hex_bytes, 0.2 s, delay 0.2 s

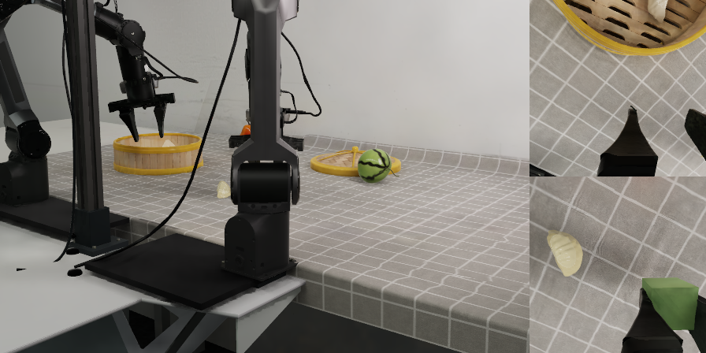R 6 282 1265, 4 98 21, 98 1 -20, 28. L -258 227 1454, 14 98 13, 99 -14 0, 49. Camera 336, 0 22 98, 100 0 0

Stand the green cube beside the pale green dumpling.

7EE7F68518018087FDBEE800800800800800800815
